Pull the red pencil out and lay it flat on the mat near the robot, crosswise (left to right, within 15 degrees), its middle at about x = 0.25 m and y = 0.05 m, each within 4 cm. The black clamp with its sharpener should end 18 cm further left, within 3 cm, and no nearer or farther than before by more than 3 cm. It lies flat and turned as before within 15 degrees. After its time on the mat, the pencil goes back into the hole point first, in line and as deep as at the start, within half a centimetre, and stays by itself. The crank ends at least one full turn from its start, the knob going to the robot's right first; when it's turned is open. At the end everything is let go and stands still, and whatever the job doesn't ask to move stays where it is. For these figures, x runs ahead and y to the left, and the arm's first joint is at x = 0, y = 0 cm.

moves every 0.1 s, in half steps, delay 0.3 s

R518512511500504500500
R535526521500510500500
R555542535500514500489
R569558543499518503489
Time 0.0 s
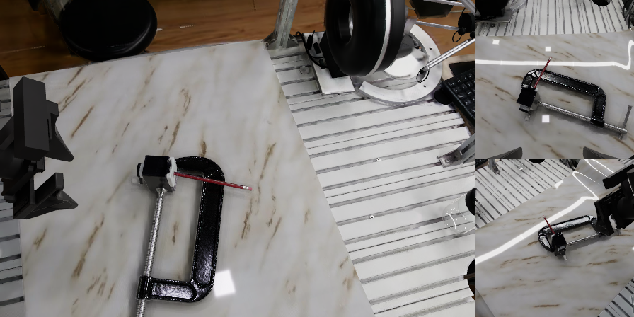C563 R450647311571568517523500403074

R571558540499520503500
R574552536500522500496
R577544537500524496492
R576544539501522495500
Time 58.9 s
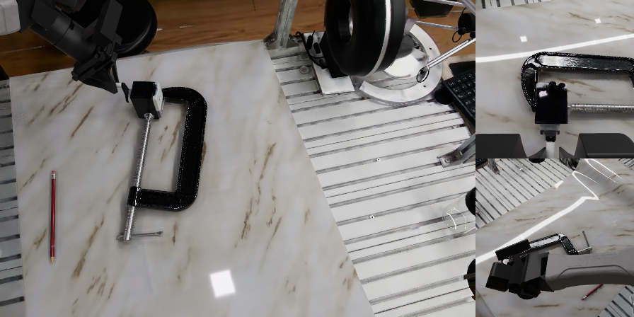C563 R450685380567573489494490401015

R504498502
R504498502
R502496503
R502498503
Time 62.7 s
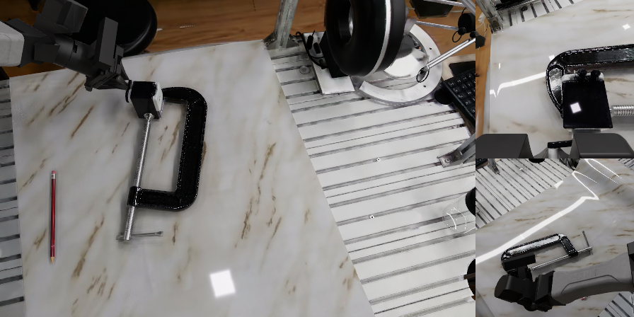C563 R454697391578562509496519402009

R492552454480500514506
R490550455480500514505
R490546459480500514500
R490546459482500513500
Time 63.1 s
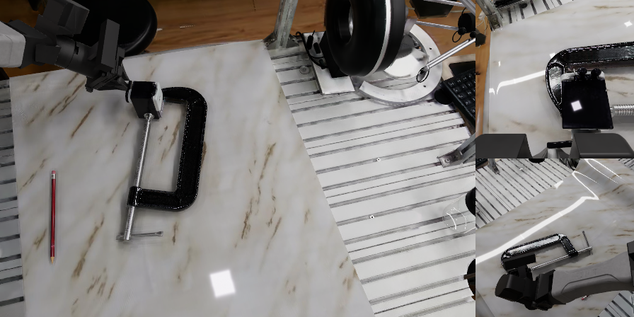C563 R454698390577563509496519402012

R490546459481500511500
R491542461480502509500
R493536465482502508500
R498526476487502505500
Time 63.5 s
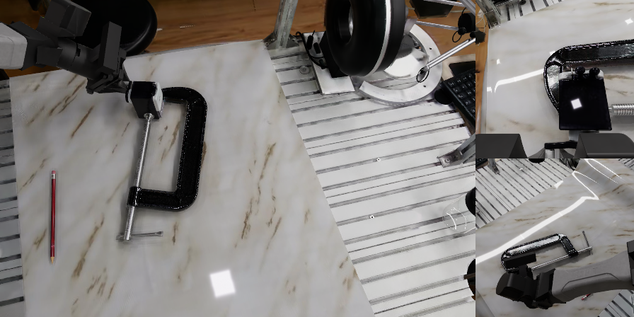C563 R454699390575565510497519402015

R501516486492502502500
R502504496
R504498502
R504498502
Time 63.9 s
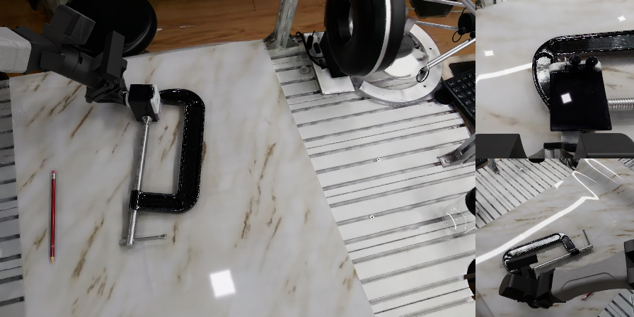C563 R453703385572569505496511401015

R504498502
R498490501503498494505
R493480500507494492505
R493476500505496493500
R493472500501496495500
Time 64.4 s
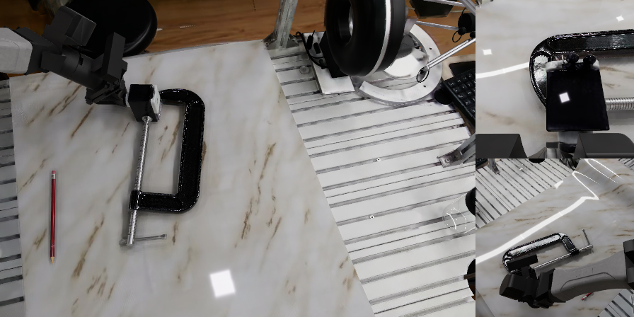C563 R453704385572569504496510401015

R496472505
R496472505501498497500
R497478499502498499496
R497484495
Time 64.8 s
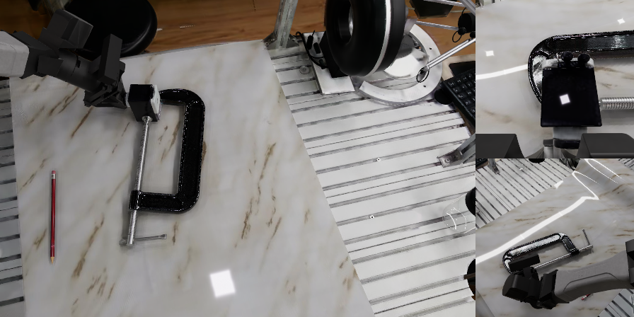C563 R452704383573568505497510401018

R496488489499498503500
R496492486500498504500
R495492480497498506500
R496492472493500508500
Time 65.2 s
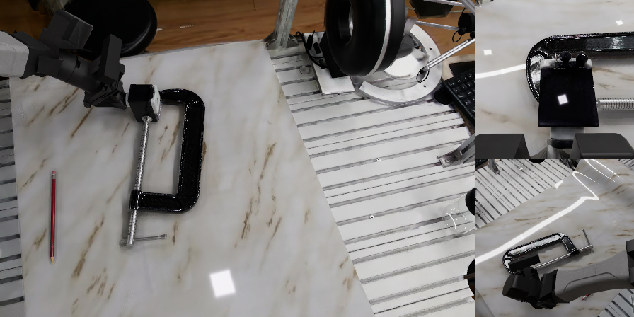C563 R452704382573568504498508400012

R495492464490500510500
R494492457488500511500
R494490453486502512500
R493488451485502513500
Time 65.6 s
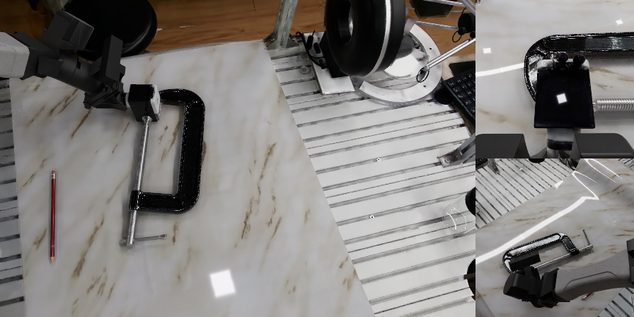C563 R452704381572569504498507400012

R491486457484502512500
R490482459484500512500
R492478466485500511500
R491476473489500509500
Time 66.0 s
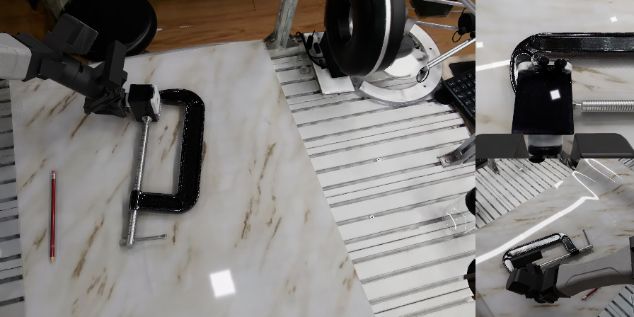C563 R452704376569572499497502400012

R480468481492500507500
R470460492
R457448497498500501505
R448436507503500498505
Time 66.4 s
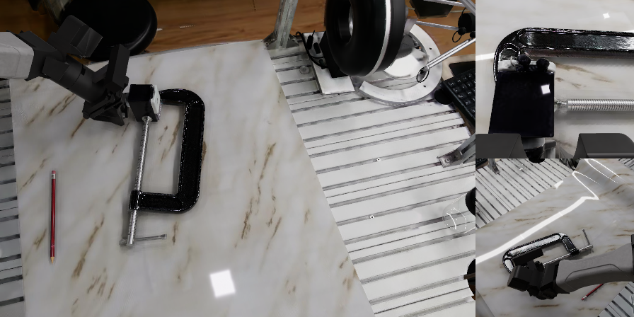C563 R451704372566575494497494400015

R451426519509500495508
R452420528515500494500
R469430534518500492500
R486442536522502490500
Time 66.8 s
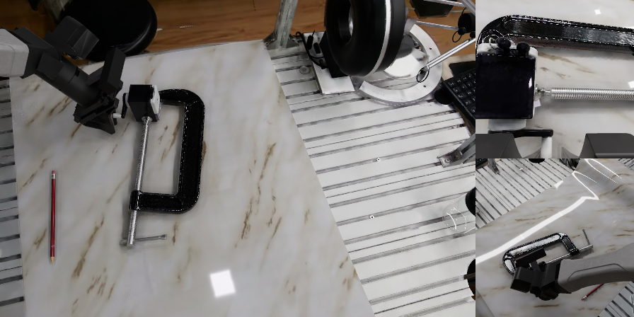C563 R446702366562577487497485401021

R497452539522502490500
R500456539522502490500
R502456543524502489500
R503456545525502488500
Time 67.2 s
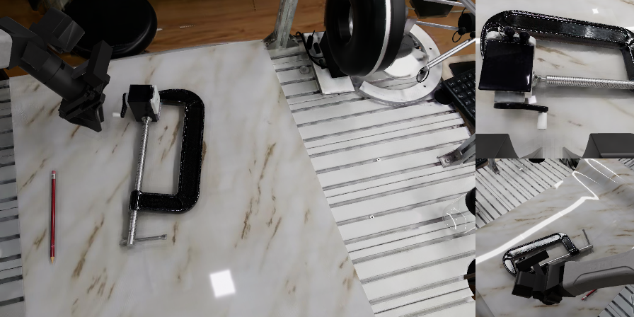C563 R441698365561578485498482402024

R504458544524500489500
R505466536519500489500
R507482528514500492500
R508496518509500495500
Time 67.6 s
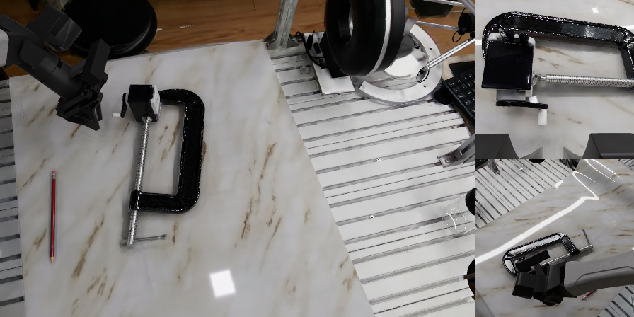C563 R441696366562578486497485401024

R506500510
R505502504
R503504501
R500504500
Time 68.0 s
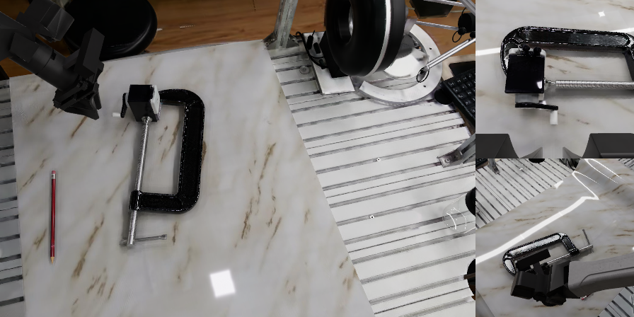C563 R441693370565576492497492400024

R499504498
R498504497
R498504497
R498504497
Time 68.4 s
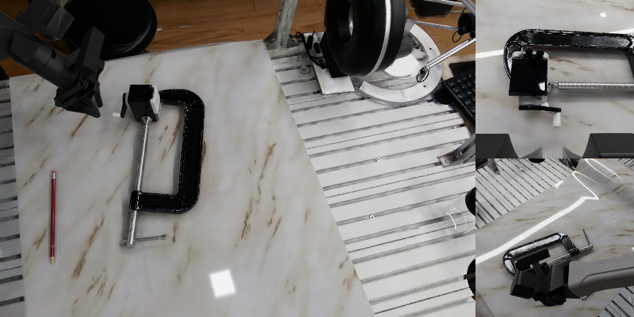C563 R442692371565575493496493400024

R498504497
R499504498
R498504497
R499504498
R499504498
R499504498
R499504498
R493502481502484499500
R488500463503468498500
R481494451507454496500
R493472465517448493500
R509458483525444488500
R508458491526440485500
R503466489524438486500
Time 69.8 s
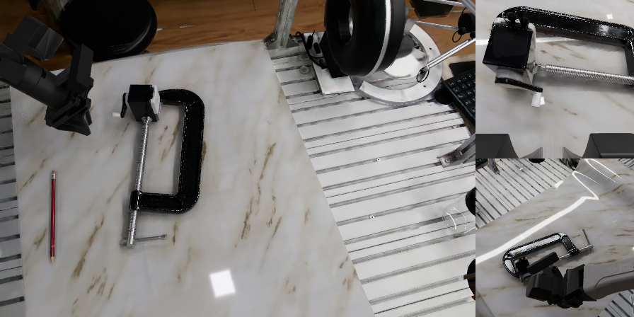C563 R436697361564577498510489401024

R497470488523436487500
R497472488520436486505
R495470487520434486505
R489470485520432486500
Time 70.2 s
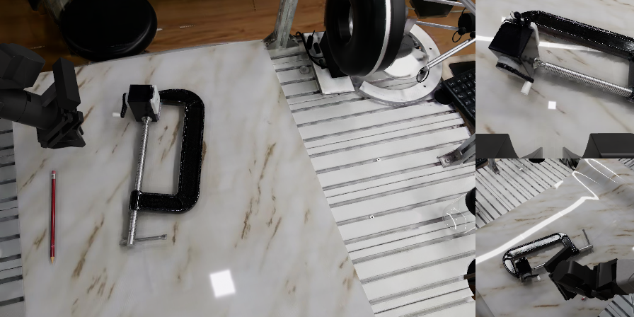C563 R435694354563575520533497406024

R487472482520432486500
R485474481519432485500
R480476481517430486500
R476478479517430486500
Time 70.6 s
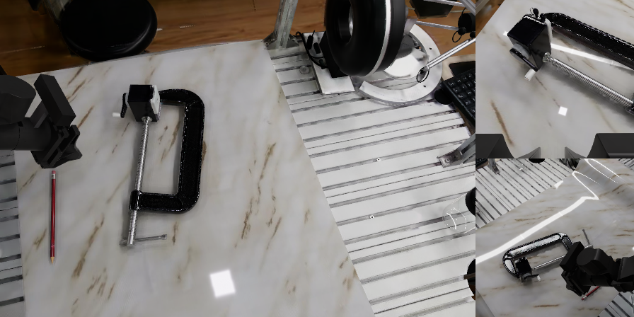C563 R433693347557571541556503417029

R474478478517430486500
R466482473515430487500
R458488471515428489500
R450494466512428493500
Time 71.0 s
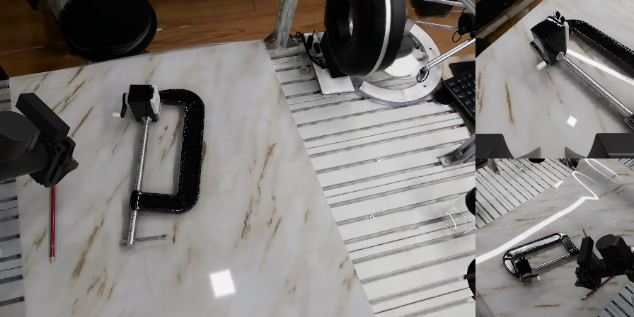C563 R433690341546565560576506435029

R447494464513428495500
R448488466513430495500
R452486465515430494500
R457490481514446496500
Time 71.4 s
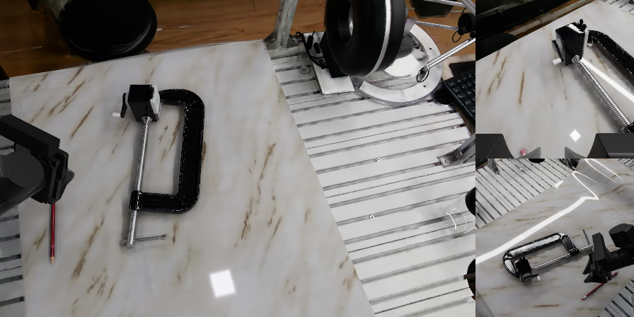C563 R431689333531559575591504459029

R456500484513450499505
R455506487512452500505
R468504484512458500500
R476506491509466499500
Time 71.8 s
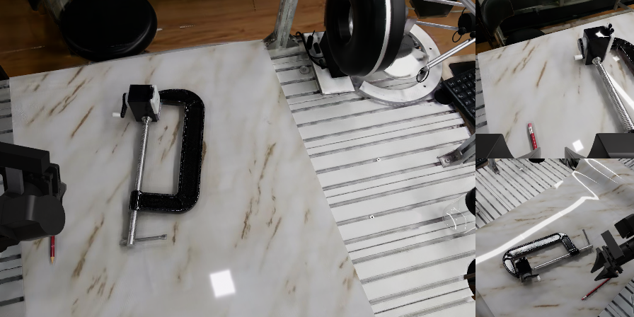C563 R428688327511555583599502485029

R478504499508474498500
R485506502506478499500
R491506501506482499500
R496508500504484500500
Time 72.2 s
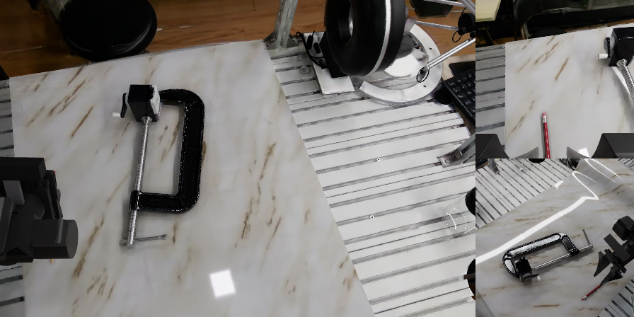C563 R425691325495553584600503504033

R497508499504486500500
R497504499504490500500
R500500500503494501500
hold
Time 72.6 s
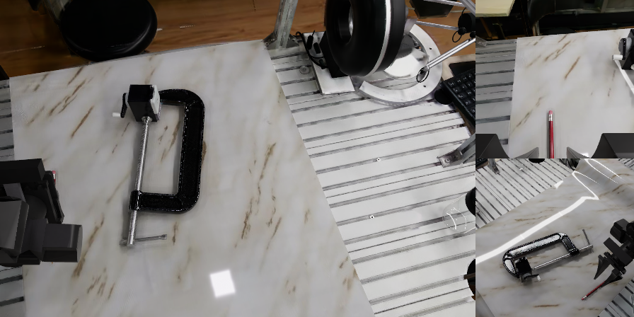C563 R423694325488552584599502513033

R502496499
R502496499
hold
hold
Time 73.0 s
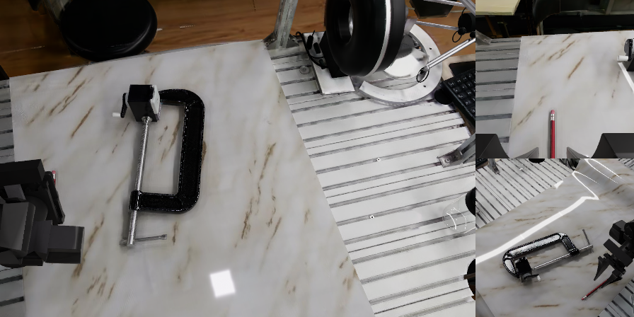C563 R423694325485552584599501517033

hold
hold
hold
hold
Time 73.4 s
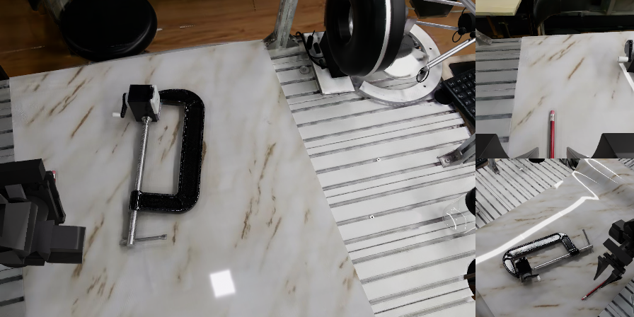C563 R423694325484552584598501517033

hold
hold
hold
R500516500502500499493
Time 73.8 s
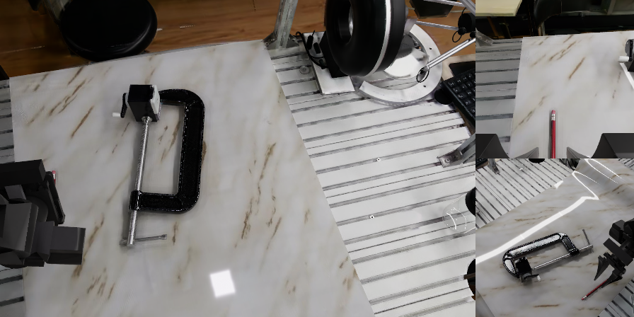C563 R423694325484552584598502517033

R500528500502500499493
R500530500
R500532500
R501532502
R500534500
R501530502500500493500
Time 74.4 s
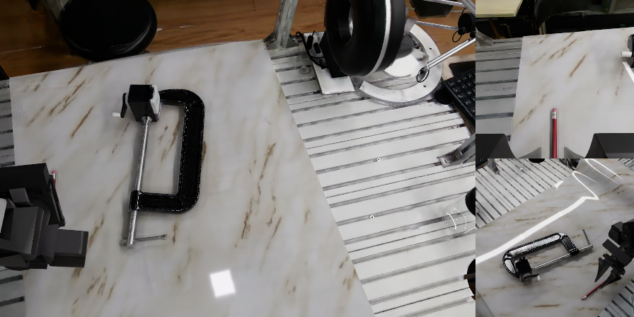C563 R422696324483551584598505517027

R503528501500500493500
R503528501500500493500
R501530502
R500526500
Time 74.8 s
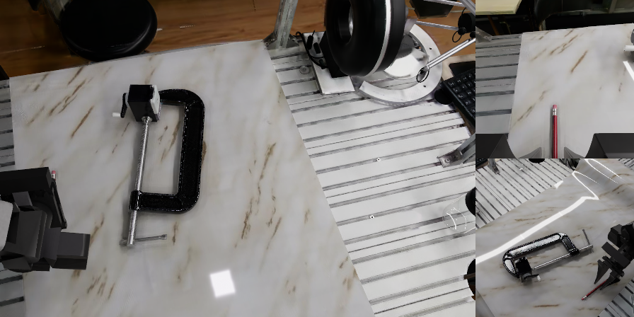C563 R422700324483551584598505517027

R500518500
R501514502
R501512502
R498512501
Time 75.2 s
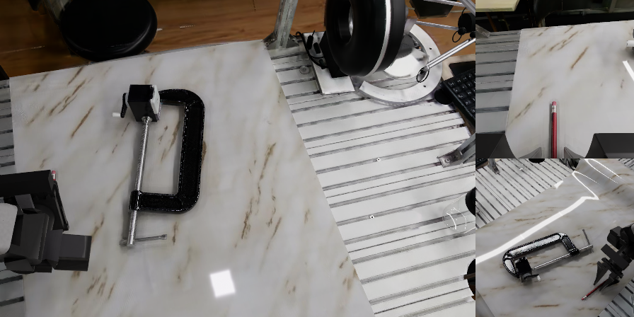C563 R422702324483551584598504517027

R498510501
R498508501
R501504502
hold
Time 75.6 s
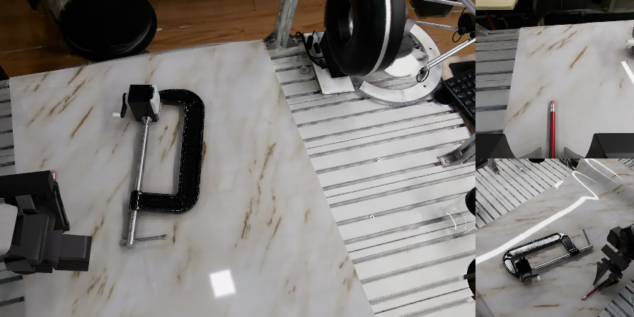C563 R422703324484551584598503517027

hold
hold
hold
R497500499498500501473
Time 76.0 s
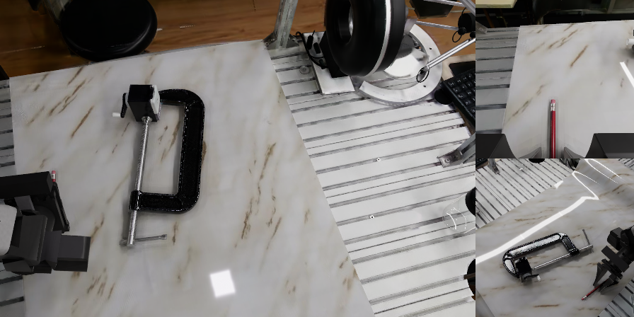C563 R423704324485551585599502517027

R497500499498500501473
R497500499499500503487
R497500499499500503495
R497500499499500503495
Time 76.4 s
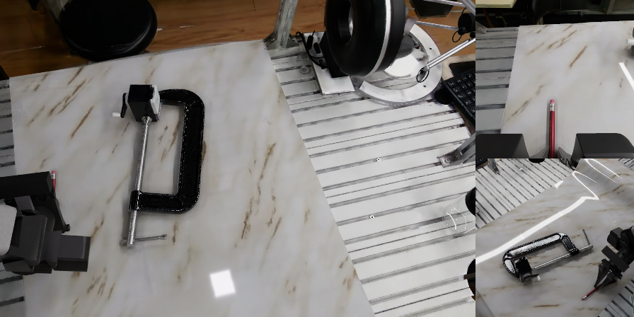C563 R423704325485551585599501517009

R497500499499500503495
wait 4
R500476500
R502452499
R507410500
R515370503500502496495
R540360516501516495495
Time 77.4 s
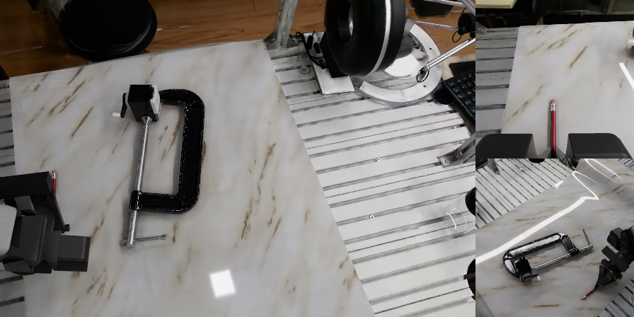C563 R422703325484551585599502517005

R551372528503530498495
R559410542507540505495
R570438550512546505495
R569456539512538497495
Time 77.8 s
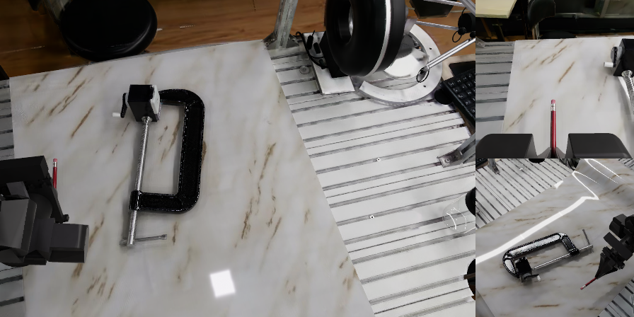C563 R428688325490552585599498513005

R576460539512540493495
R582460543514544492495
R568462534510534490495
R577458534510540485495
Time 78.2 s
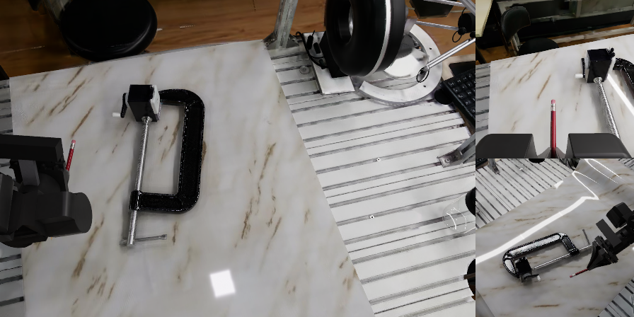C563 R435681331504550586600503494005

R588454532509546483495
R595452540509552483495
R601446543511556482495
R605446538512560484495
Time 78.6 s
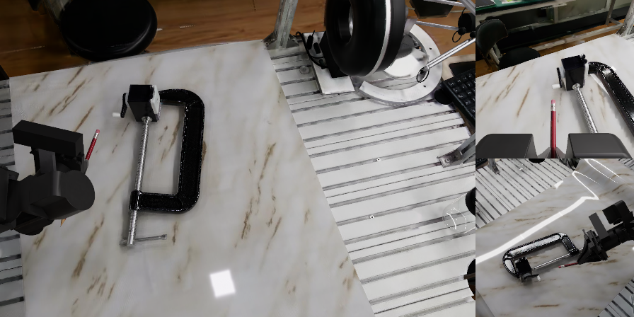C563 R444680336518547586597504477005

R603452535513562486495
R605460534514564488495
R606458536514564488495
R611448535514564485495
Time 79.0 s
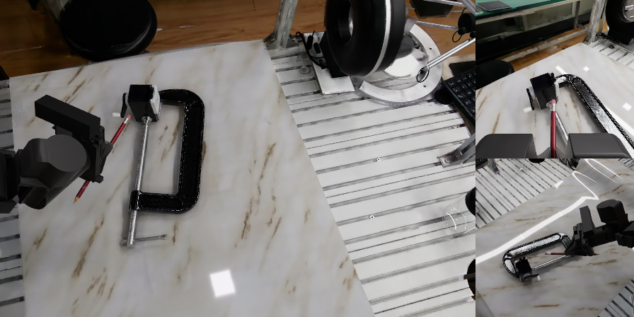C563 R455675343540544580590500455005

R614436533515564482495
R613434532515564482495
R608440530516564484495
R602446529515564487495
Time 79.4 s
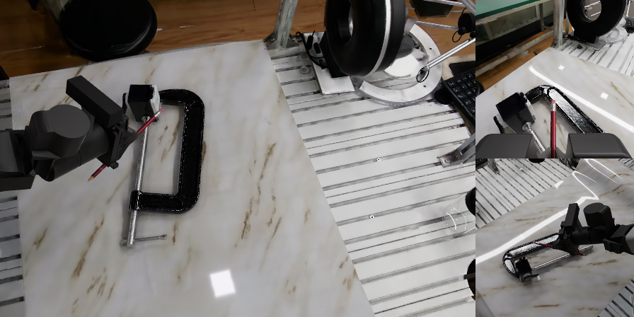C563 R467675349560542568574501433005

R599450528515564487495
R598450526515564487495
R596452526514562488495
R593456525513562490495
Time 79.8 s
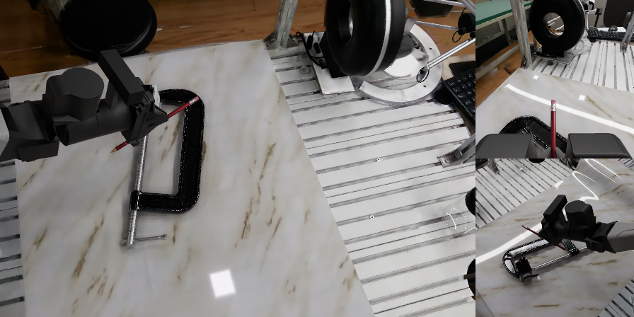C563 R481670356578537550554500416005

R587464523512562493495
R556482509506546499495
R549498509504546502495
R553506511503548505495
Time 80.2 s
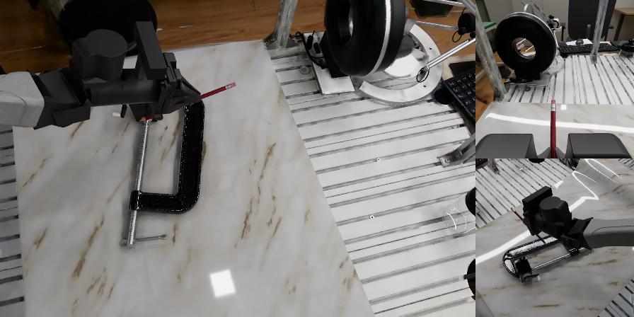C563 R497663364592527529529503404005

R547506514503540505495
R527538519497532511495
R511568519492526518495
R507564517491520517495
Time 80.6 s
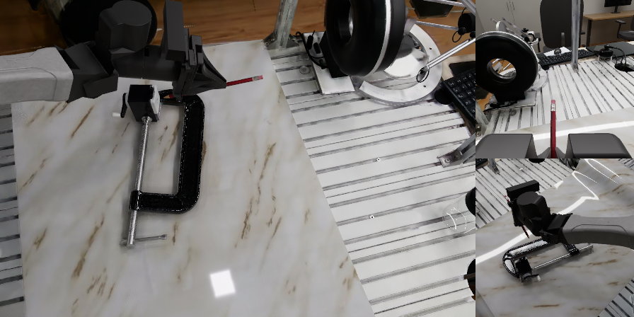C563 R508660368597523510508508401005

R493582516489510520495
R481586511490506522495
R484562509493504516495
R486556512494502513495
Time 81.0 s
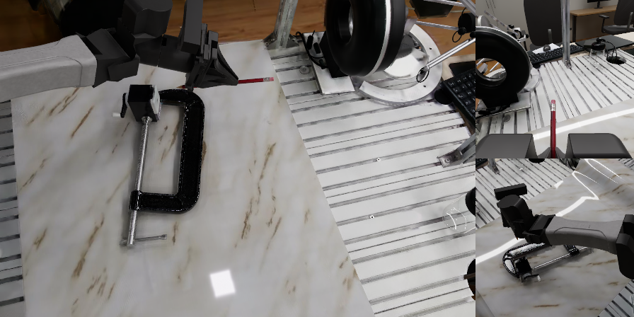C563 R512666373596528499497507400005

R486548515494500513495
R489536513496500509495
R488530511496500509495
R487526510496500509495
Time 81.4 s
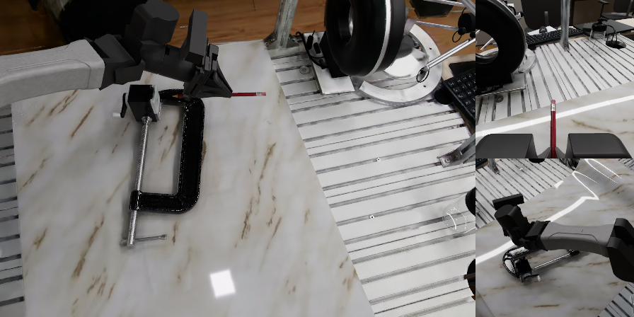C563 R510677373593536497495503400005

R485526511496500509495
R485528511496500509495
R487522510498500508495
R487522510498498508495
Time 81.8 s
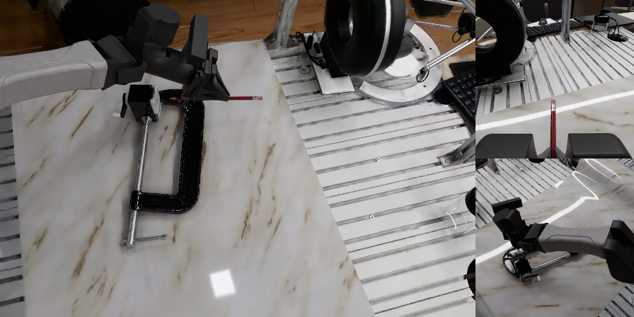C563 R508681374592539496495501400005

R487520510498498508495
R490518510500498507495
R488522511498498508495
R486526512498498508495
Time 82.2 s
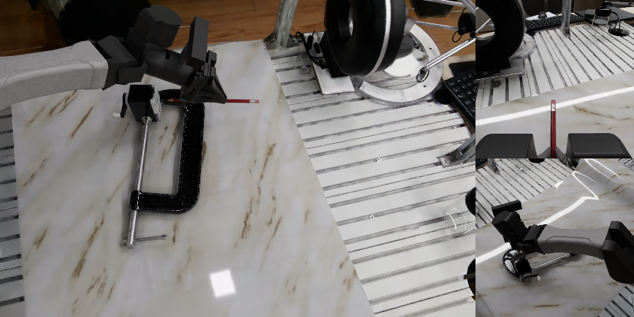C563 R507684374591542496495500400005

R486526515498498508495
R487520514498498508495
R489514513499498505495
R493508511
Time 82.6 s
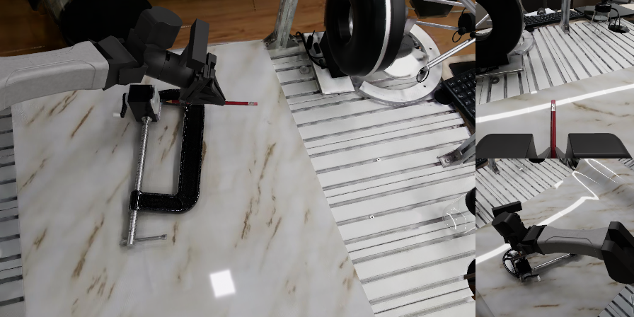C563 R506686374590544495495499400005

R494506510
R494506510
R494506510
R496506509
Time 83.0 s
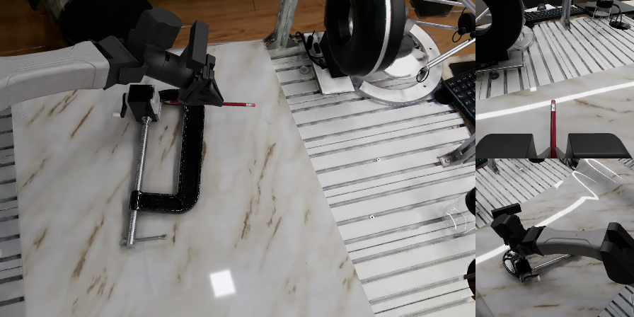C563 R506687375589545495495499400005

R497506506
R497504502
hold
hold
